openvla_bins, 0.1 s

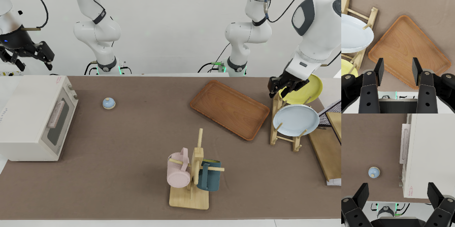R -453 -151 694, -4 53 85, -100 4 -6, 88. L 415 -74 791, -6 53 84, -99 4 -9, 46. Camera 881, 2 -59 -81

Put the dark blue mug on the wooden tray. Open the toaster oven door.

128 128 128 128 128 128 255 119 135 125 119 129 129 117
